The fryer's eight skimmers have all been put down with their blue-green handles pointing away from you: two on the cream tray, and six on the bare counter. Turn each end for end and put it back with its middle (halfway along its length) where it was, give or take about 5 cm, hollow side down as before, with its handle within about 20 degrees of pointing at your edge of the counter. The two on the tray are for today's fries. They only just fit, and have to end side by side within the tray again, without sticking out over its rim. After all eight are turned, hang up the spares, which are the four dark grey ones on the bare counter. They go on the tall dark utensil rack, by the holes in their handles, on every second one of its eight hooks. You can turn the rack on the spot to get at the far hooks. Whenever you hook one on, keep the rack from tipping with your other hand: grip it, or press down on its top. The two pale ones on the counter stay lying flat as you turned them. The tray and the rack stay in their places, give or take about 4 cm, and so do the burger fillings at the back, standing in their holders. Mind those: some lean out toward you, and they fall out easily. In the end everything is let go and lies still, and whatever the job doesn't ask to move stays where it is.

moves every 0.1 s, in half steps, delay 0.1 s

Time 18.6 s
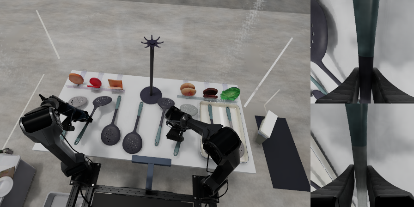C557 R546711342536593511412530538014 L417712354549587506418543537014

R500552544512478517490 L497560538506480520490
R493540537512488521490 L502554522504492518490
R489518531512492517490 L499534512501496512490
R488504525511492511490 L499516508501498506490
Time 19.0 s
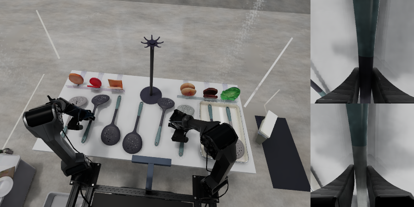C557 R549722347530594517406526522014 L417721362538591516409534522014

R490496519509492507490 L499506506
R491496517508492505490 L498504504
R491496517508492505490 L498504504
R491496517507494505490 L498504504
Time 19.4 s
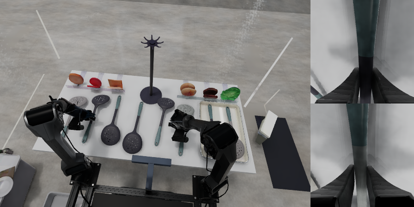C557 R549723347529594517406525522014 L417722362537591516408533521014

R491496517507494505490 L500504504
R491496517508492505490 L500502504
R491496517507494505490
R491496517507494505490
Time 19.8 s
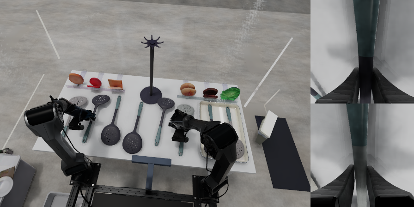C557 R549723347529594517406525522014 L417723362536592517408533521014

R491496517507494505490
R491496517507494505522 L500500502500500500523
R491496515507494505522 L500500500500500500523
R491496515507494505518 L500500500502500500518
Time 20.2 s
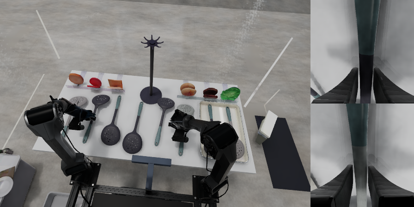C557 R549723347528594518405524521025 L417723362536592516408533521025

R495494512506498503500
R499492506
R500494504
R498494502
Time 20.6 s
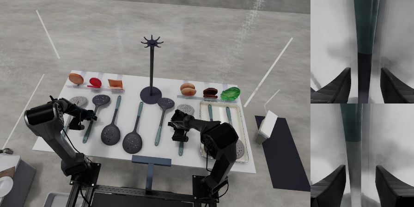C557 R548723349526594521404522519035 L417723363536592517408533521035

R498478500502502500500 L498460498508514501500
R496462500504504498500 L496422498514530501500
R496448496504504496500 L512416499521562506500
R495442494503506494500 L522428502525590514500
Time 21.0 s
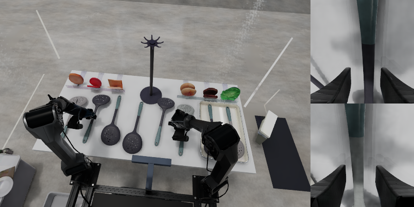C557 R548721349527594522405522520035 L417717363538591518410531531035

R499444488499510492500 L538456503528606520500
R501448486495514492500 L549474506528616522500
R495460486491518493500 L555484507528618522505
R487470491490520495500 L557488507526618520505
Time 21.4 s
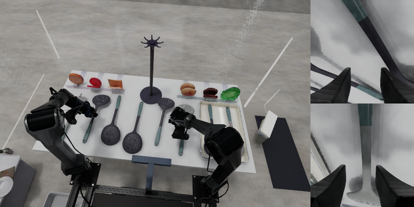C557 R549713349531592522406526523035 L422710364538592512433518572035

R462482501490518503506 L557494507526618518505
R443492509491516509506 L557498505524618518500
R427498514493512515506 L555500505523618516500
R421500517496508518500 L551500506523618516500
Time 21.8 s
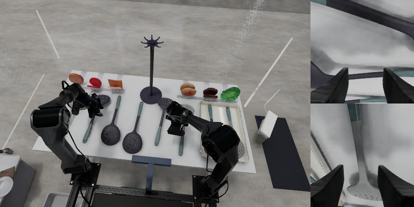C557 R544709350532593515409526531041 L432709366533594503498498600041

R421500517498506518500 L545502506523620516505
R421500517498506518500 L541502508524620518505
R427502516498506518500 L535502511522620518500
R431502514495506516500 L533500513522618518500
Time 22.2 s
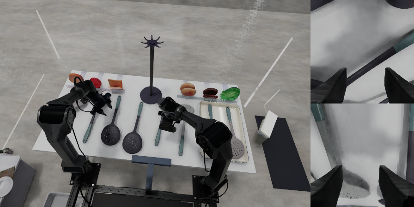C557 R532709355523596515407517533043 L440709368525597496560487579045

R435502514495504516500 L527500516520614518500
R437502512495504514500 L523498516518610519500
R441502509495502514500 L520498516516598519500
R442504507495502512500 L516498517514588517500
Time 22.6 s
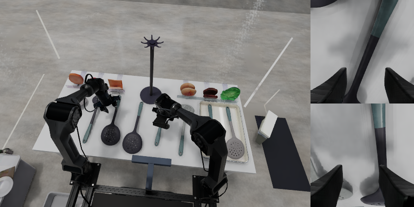C557 R523709358516598515407510535043 L446710371515599495595487528045

R460504502495502508500 L509498511507558513500
R476502496496500504500 L503498506503532508500
R487502493 L498498502500512504500
R489500493 L496498502
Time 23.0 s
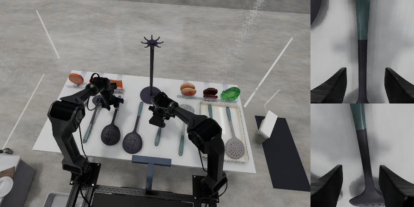C557 R518709360512598515407506536043 L448710373508600496600492497045

R489502493 L496498502
R489500493 L496498502
R491500493
R493500495
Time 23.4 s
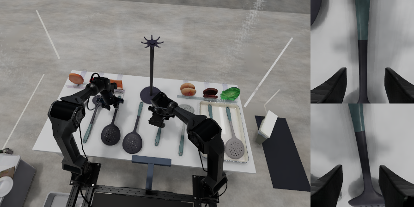C557 R518709359512598514407506536043 L448710373508600496600492496045

hold
hold
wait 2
R505530510508488497500
R508560519518476496500
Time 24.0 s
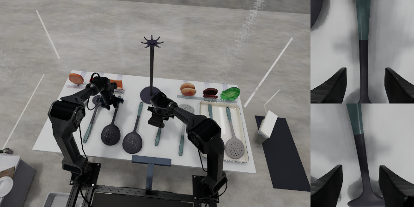C557 R517710359512598513407506535043 L447710373507600496600492495045

R508578517518476496500
R503578516514478497500
R501550510508486499488
R503526506506492499489
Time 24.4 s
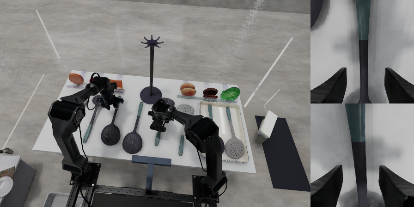C557 R518720360511597520404505526041 L447710373507600496600492495045

R502510504504496500461
R502504504504496500467
R504504504502496498481
R504504504502496498486
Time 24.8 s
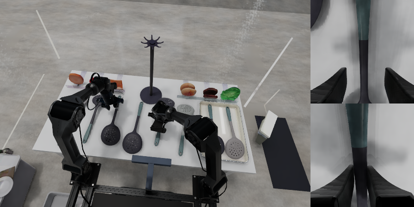C557 R518722360511597521403505525015 L447710373507600496600492495045

R502504502502498500486
R502504502502498500486
R502504502
R502504502
R502504502
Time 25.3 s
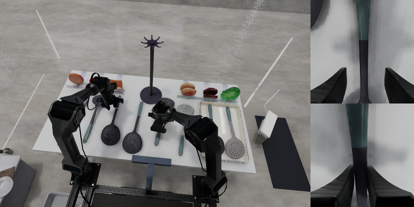C557 R518722360511597522403505524015 L447710373507600496600492495045

R502504502
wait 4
R499486484500494498490
R497468468502492498490
R499476448500486498490
R495484438502482500490
R494500452502486502490
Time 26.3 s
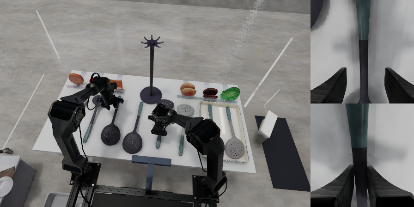C557 R518721355511597522402507519015 L447710373507600496600492495045

R493512470502490504490
R493506491502496504490
R495502494
R497502494
